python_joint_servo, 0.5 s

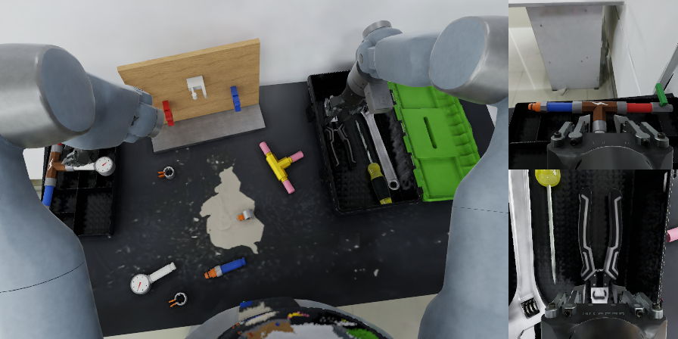R joints -131 -76 35 70 -21 37 14, 553 -253 18, 2 15 -99, -7 99 15, 38. L joints 122 88 -33 -91 121 -40 -34, 496 409 109, 9 70 -70, 99 -12 0, 36. Camera 111 15 940, 34 -4 -94, -12 -99 0
right.servo_j([-2.289, -1.323, 0.617, 1.214, -0.362, 0.645, 0.236])
right.gripper.move(0.038)
left.servo_j([2.125, 1.536, -0.575, -1.589, 2.118, -0.702, -0.597])
left.gripper.move(0.036)

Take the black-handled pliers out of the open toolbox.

right.servo_j([-2.280, -1.321, 0.616, 1.223, -0.361, 0.641, 0.235])
right.gripper.move(0.000)
